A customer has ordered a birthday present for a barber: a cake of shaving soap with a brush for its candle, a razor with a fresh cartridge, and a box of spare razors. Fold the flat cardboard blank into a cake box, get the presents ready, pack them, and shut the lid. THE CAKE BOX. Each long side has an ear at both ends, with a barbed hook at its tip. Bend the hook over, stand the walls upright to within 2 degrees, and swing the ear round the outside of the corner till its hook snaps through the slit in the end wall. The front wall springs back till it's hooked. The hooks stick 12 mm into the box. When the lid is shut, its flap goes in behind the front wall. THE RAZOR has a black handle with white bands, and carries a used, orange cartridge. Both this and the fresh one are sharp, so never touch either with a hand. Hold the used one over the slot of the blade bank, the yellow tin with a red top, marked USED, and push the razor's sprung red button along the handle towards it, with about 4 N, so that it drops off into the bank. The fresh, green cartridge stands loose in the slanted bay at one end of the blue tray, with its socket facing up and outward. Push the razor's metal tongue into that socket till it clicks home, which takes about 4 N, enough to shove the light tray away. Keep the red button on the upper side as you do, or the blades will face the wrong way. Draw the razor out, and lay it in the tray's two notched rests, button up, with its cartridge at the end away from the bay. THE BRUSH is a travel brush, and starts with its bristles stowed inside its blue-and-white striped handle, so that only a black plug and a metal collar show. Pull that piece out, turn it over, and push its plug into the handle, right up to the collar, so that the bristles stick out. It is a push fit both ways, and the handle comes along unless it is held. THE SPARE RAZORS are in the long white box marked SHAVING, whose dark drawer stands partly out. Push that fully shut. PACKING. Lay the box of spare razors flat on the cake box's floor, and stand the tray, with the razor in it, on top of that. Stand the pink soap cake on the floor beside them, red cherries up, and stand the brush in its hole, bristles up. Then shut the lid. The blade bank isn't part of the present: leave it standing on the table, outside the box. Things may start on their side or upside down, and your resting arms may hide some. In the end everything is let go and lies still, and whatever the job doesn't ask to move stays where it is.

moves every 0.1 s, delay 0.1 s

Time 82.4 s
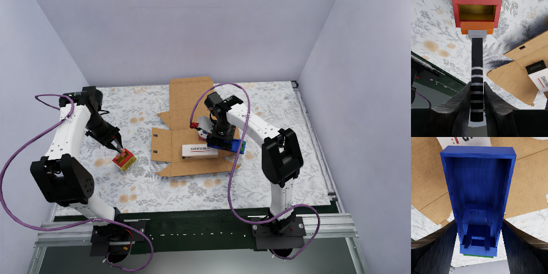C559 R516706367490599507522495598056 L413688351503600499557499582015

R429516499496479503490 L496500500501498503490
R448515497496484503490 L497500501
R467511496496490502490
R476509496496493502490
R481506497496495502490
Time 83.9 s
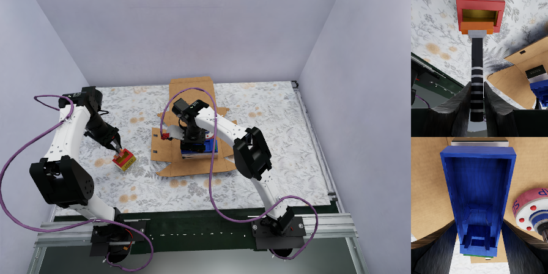C559 R491712367486599501495499600056 L412688351499600500555500584015

R502499501
R502498501
R502499501
R502499501
R501499502
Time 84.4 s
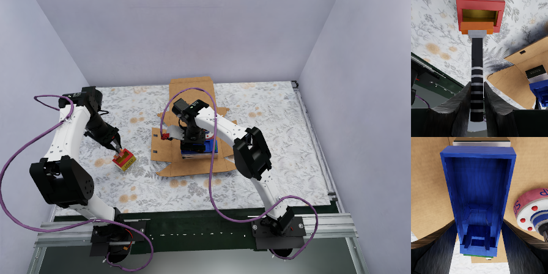C559 R491712367486599500495499600056 L412688351499600500555500584015

R501499502
R501499502
hold
R502502500496500500490 L502503499500501500490
R503506500491500501490 L503505499500502501490
R502511500491500501490 L505507499500503501490
R504517500492500500490 L505506500502504501490
R505519498494500499490 L503504502502503500490
R502518497496500499490 L501501502503502500490
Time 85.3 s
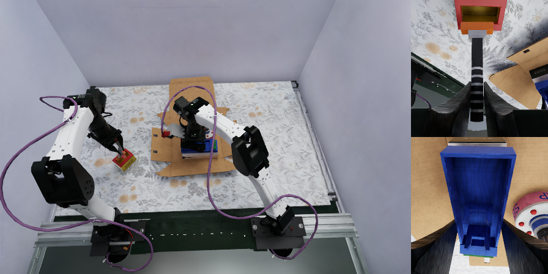C559 R491714368485599495495504600056 L414691350500600498557502582015

R501516496496500500490 L499497503503501500490
R502517496497500500490 L499497502503501501490
R502516496496500499490 L499497501
R503516496497500499490 L499497501
R502513497 L500497501
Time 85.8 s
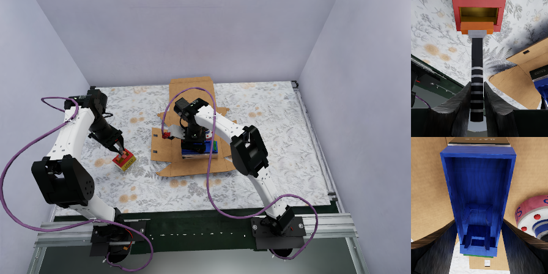C559 R491716368485599494495506600056 L414691351499600499558501582015

R502511497
R502511497
R503511496
R503510497
R502507498
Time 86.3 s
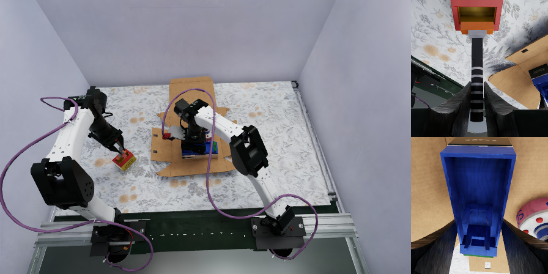C559 R491717367485599493495506600056 L414691351499600501558500581015

R502505498
R501505498
R501505498
R501505498
R502505499
R502503499499500500514
R502500498499500500511
R501501498499500500510
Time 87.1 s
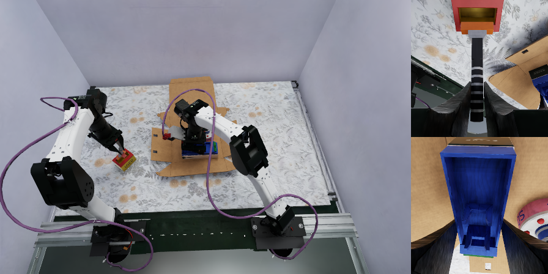C559 R491718367485599492495507600061 L414691351499600501558500581015

R501499499
R497482502504501504500
R495466504507502507500
R473448503513508520500
R452429501518515533500
R430423491521521544500
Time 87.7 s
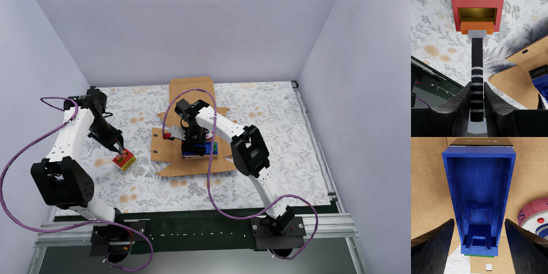C559 R490715367480598495497504600066 L414691351499600501558500581015

R414423485521524552500
R403436480521524555500
R400447482521525557500
R402453489522527559500
R406450495524529561500
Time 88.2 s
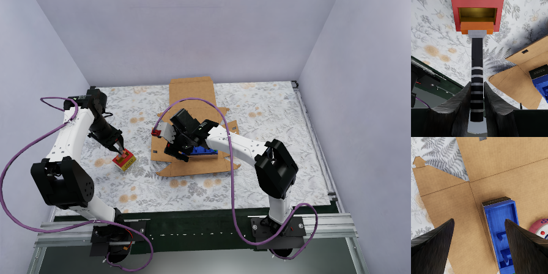C559 R467702355439576522522490597066 L414691351499600501558500581015

R407447496526530565500
R407443492527531569500
R406453487525528568500
R406471480521525566500
R425491485514519550500
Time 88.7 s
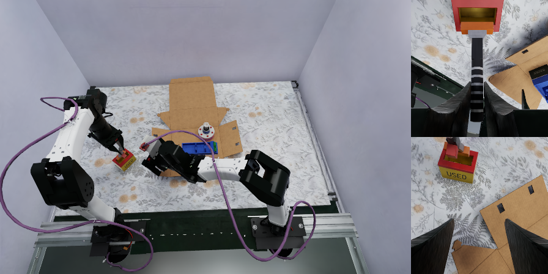C559 R440700348419533548547488588066 L414691351499600501558500581015

R444498492509513536500
R464480504506510528500
R477451516505509525500
R483433519505508525500
R487443515504507521500
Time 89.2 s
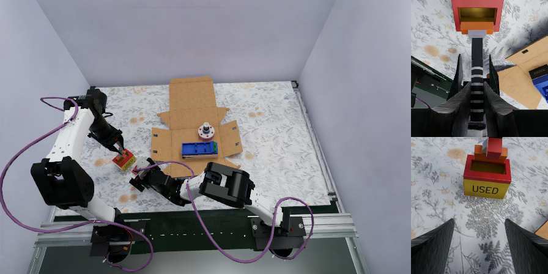C559 R425716341418516555554491584066 L414691351499600501558500581015

R493458510502506515500
R494464509501505513500
R494466508501505512500
R494466507501504512500
R495468506502504511500
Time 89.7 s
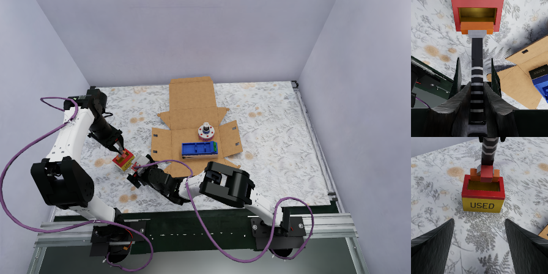C559 R422708343419507558557495582066 L414691351499600501558500581015

R496475504501502508500
R498484502501501505500
R499491500
R500495500
R500496499
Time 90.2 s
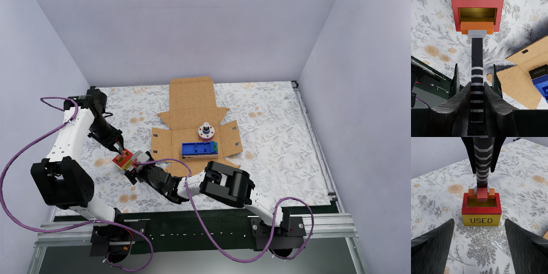C559 R421702345420499560560500580066 L414691351499600501558500581015

R500497499
R500497499
R500497499
R500497499
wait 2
R500503500
R500504499
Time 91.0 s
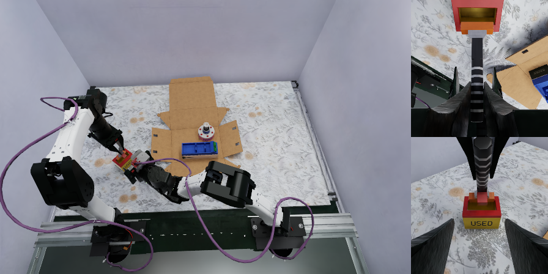C559 R421700345420498560560500580066 L414691351499600501558500581015

R500505499
R501504500
R501505500
R501504500
R501504500
R497506505499501499466 L499502501499500499490
R493507509499501499466 L499504502
R489508513499502499475 L499507502498500499490
R486510516 L498507503498499499490
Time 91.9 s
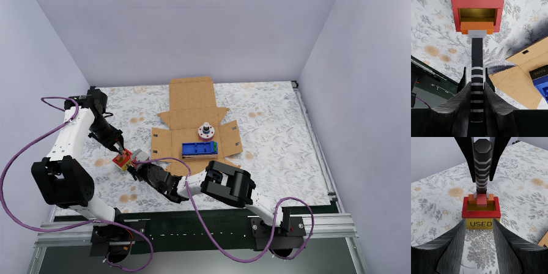C559 R420699346420498560560500580034 L414692351499600500558501581015

R486519514 L498505502
R487530512498500495500 L498503502
R487533511498500494500 L499501501
R485530510498499495500
R489525507499499496500
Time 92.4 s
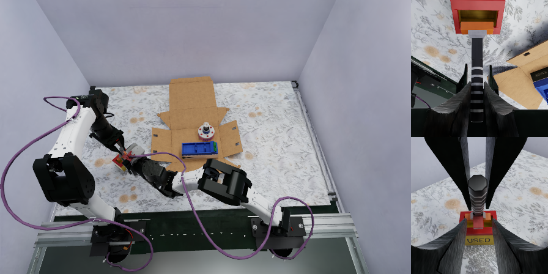C559 R415698351422496562562501579032 L414693351499600498558502581015

R493523504499499497500
R497522501499499496500
R497522500499499497500
R497522500499500497500
R497522500499500497500
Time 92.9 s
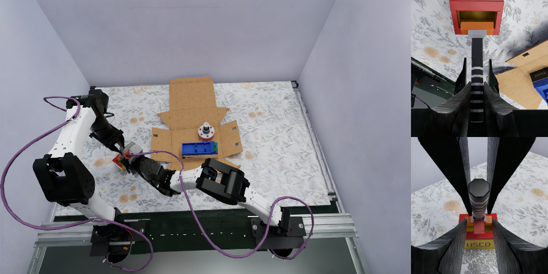C559 R414699352421496562562501579032 L414693352499600499558502581015

R497520500499500497500
R499512500
hold
R499494500
R499493500
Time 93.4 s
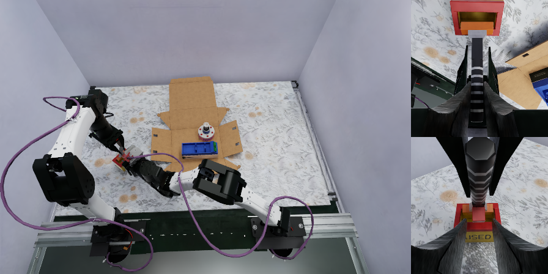C559 R413705352421500562562499579032 L413693352499600499558502581015

R499494500
R500495499
R500496499
R500496499
R500497500
R500497500
R500497500
R500497500
R500497500
R500497500
R500497500
R500497500
R500497500
R500497500
R500497500500500501478
R500497500500500501478
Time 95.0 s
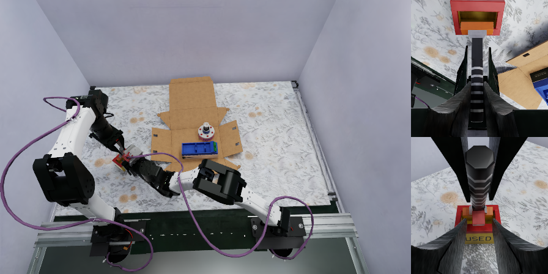C559 R413705353421500562562499579029 L413693352499600498558502581015

R500497500500500501484
R500497500500500501495
R500497500500500501495
R500498500500500501495
R500498500500500501506
R500498500
L500499500
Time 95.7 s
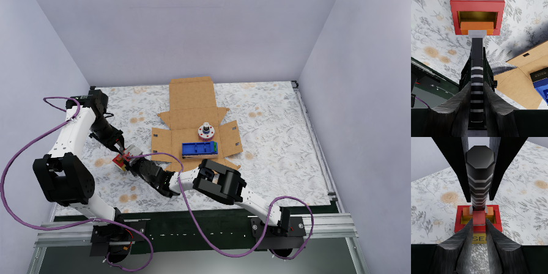C559 R413705352421500562562499579015 L413693352499600498558502581015

R499499500501500503500 L501497499
R499501501501500503500 L501496499
R499502501501500504500 L501495498501500501490
R499505501501500504500 L501496498
R499508501502500504500 L502497498
R499510501501500503500 L501499499
R499511501
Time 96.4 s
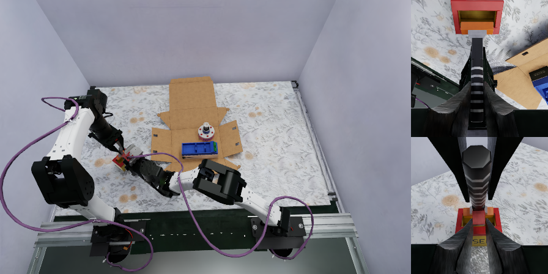C559 R413703353421498562562500579015 L413692351499600500558500581015

R499512501
R500512501
R499512501
R500512501
R500511501
R500511500
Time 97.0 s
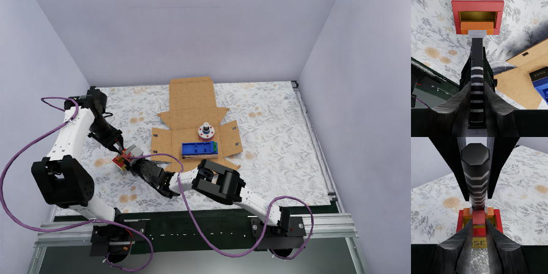C559 R413703352421494561561501579015 L413692351498600501558501581015

R500511500 L502501499
R501511500 L502501499
R501510500499500497500 L502500499
R501510500499500497500 L502500499
R501510500499500497500 L502500499
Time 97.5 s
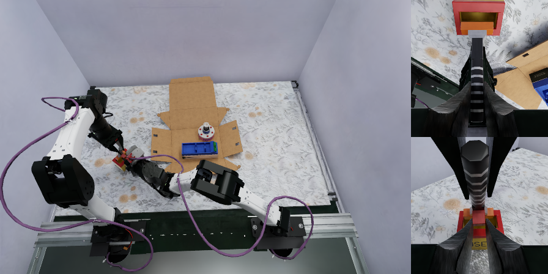C559 R412704352421492561561502579015 L413692351498600500558501582015

R501509500499500497500 L502499499
R501508500499500497500 L502499499
R501508500499500497500 L502498499
R501508500499500497500 L502498499
R501508500499500497500 L502498499
R501507500 L501498499
R501507500 L501498499
R501507500 L501498499
R501507500 L501498499
R501507500 L501498499
R501507500 L501498499
R501506500 L501498499
R501506500
hold
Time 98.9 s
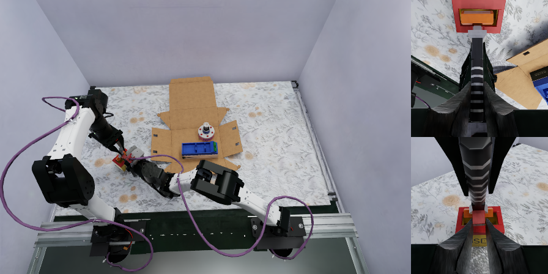C559 R413706352421495561561502579015 L414692351499600499558502582015

L498501502
L498501502
L498501502
R501496500500500499524 L498501502
R501494499499500496524 L498501502
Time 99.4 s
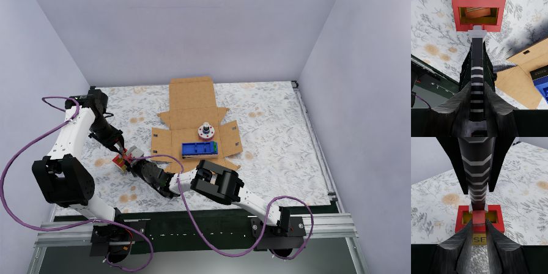C559 R413706352421496561561501579015 L414692351499600499558502582015

R509488492499500500519 L498501502
R516475486500500507500 L497501504
R528459488491502518500 L501489507509499499490
R535437495483505529500 L505478509516498496490
R538412513472510539500 L519465526530493485490
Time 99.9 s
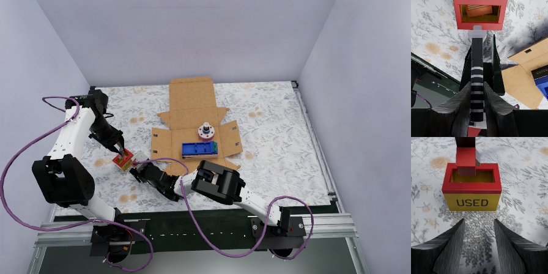C559 R421720349422513561562500579038 L414691350500600499558501581015

R539399527466515544500 L532455542542489474490
R543401540461517545500 L539456550545486467490
R546416540457517543500 L540461553544484463490
R546432533454514540500 L538463555542484462490
R545442527453512538500 L536461556543483462490
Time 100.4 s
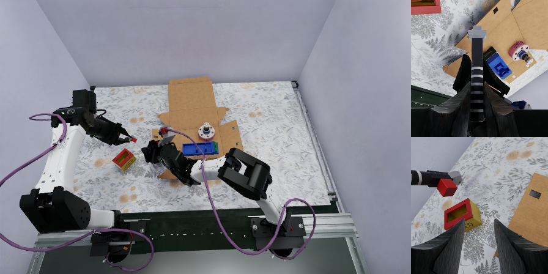C559 R436698361431513571567548557038 L424679358519591537544458579015

R544443524452511538500 L536454556546484462490
R544441523453511538500 L536446555549484462490
R544435526455512540500 L536443551549488466490
R542427529457513541500 L533440548549490469490
R523421527468512537500 L526455537540492476490
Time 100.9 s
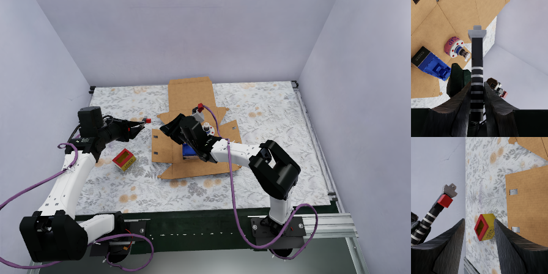C559 R458687377439535571546589495038 L437673372537554576502418557015

R507421524478509533500 L520468527531494483490
R487434510491504524500 L510472519523495489490
R475449499499499517500 L501474515517496494490
R476466497503498511500 L496477512514496496490
R477475496504498508500 L497484508511497498490
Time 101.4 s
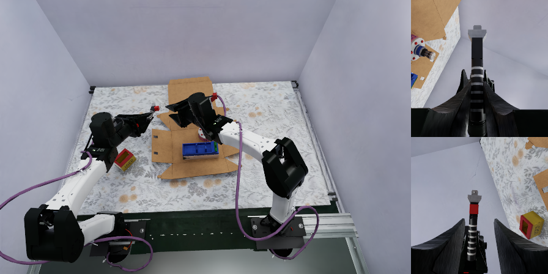C559 R462671386439538570520592467038 L444668378540530587486409538015

R482474496505499507500 L497488506509498499490
R486467498507499508500 L497491505508498500490
R489461500508500508500 L498492504507499500490
R491461501508500509500 L499492504507499500490
R491462501508500508500 L499491504506500500490
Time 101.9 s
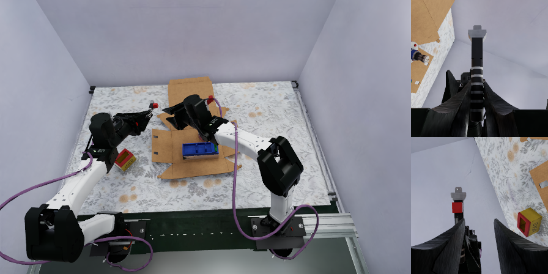C559 R459674385439541568522591464038 L443666379538526589485407534015

R491464500508500508500 L499492503504500500490
R492465500508500508500 L500494501
R494471500507500507500 L499496500
R498478501505500505500 L500498500
R501483501504501503500
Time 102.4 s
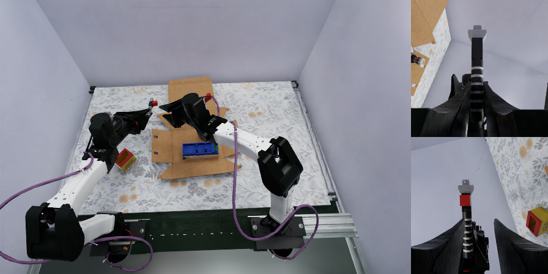C559 R456669385437536569518593468038 L443665380538522590484406530015

R501487501503501502500
R502491500
R502493499
R502495498
R501497498
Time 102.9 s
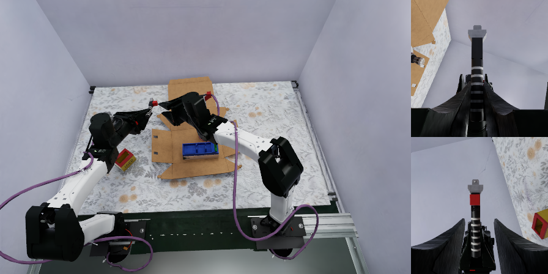C559 R456666386437532570515594470038 L443665380538522590484406530015

hold
R500504500
R500505500
R500505500
R500505500
R500505500
R500505500
R500505500
R500505500
R500505500
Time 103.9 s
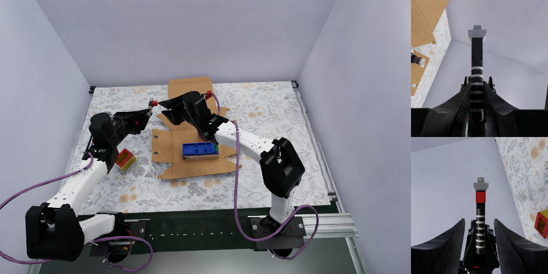C559 R456664385436531571514595471038 L443665380538522590485406530015

R500505500
R500505500
R500505500
R498507500 L506501498500501500490
R497510501498501499500 L513502496500503500490
R495512501498502499500 L517504495499504500490
R494515502498503499500 L520505495499504500490
R493517502497503499500 L517506496498503500490
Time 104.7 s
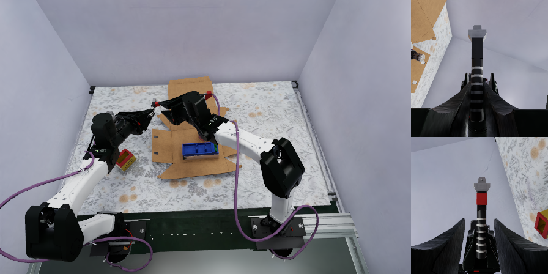C559 R456664385437531571514595471038 L447665379541523588486406531015

R493518503497503500500 L514507498
R493517504497504500500 L508507500
R494515503497504501500 L504507501
R495512503498503501500 L501507502
R496510503 L500507502
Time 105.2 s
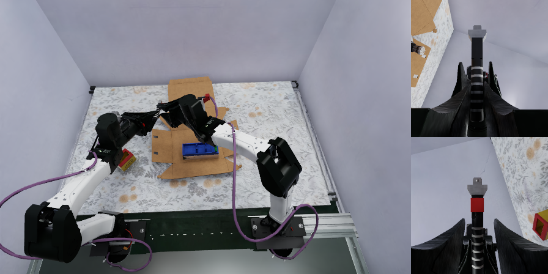C559 R454667385439533572514594469038 L451665378544523587487406531015

R497509504 L501507502
R498510504 L501507502
R498511504 L501506502
R498510503 L500505501
R499507501 L500503500
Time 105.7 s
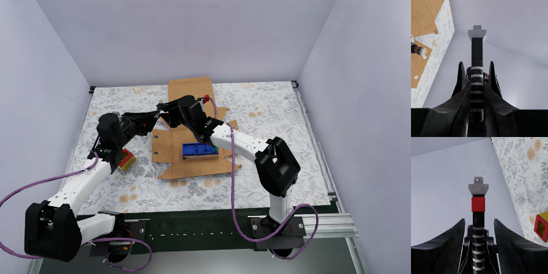C559 R454668385439532572513594469038 L451666378544524587488406532015

R500502500
hold
hold
hold
hold
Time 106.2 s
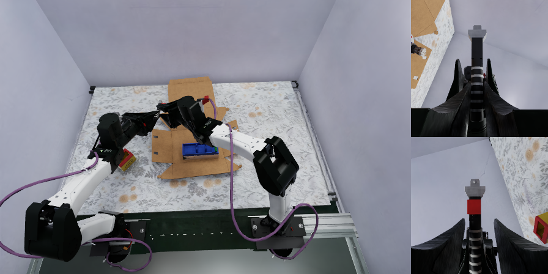C559 R453669386440533573513594468038 L451666378543524587487406532015

hold
hold
hold
hold
hold
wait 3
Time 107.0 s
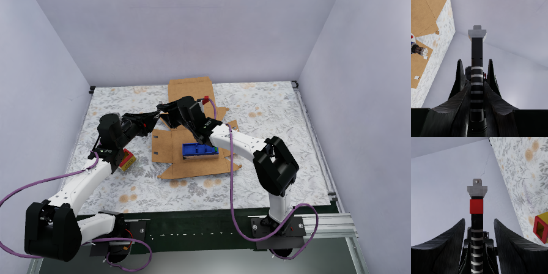C559 R454670386440533573513594468038 L451667378543524587487407533015

hold
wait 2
R500497499501500500462
R499496499501500501462
R499496499501500501475
R500497498500500500486 L500498501
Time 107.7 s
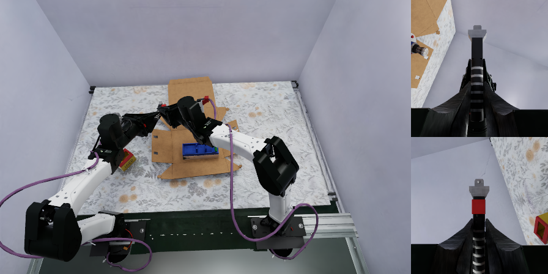C559 R453669386440533573512594468015 L451667378543525587487407533015

R500497499500500500486 L500498501
R500497499500500500486 L500498501
R500497498 L500498501
R500498498 L500498501
R499498498 L500498501
R500498499 L500498501
R500497499 L500498501
R500498499 L500498501
R500498499 L500498501
R500498499 L500498501
R500498499 L500498501
R500498499 L500498501
R499498499 L499498501
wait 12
L501499500500501500520
L500499500500501501520
L500499500500500500519
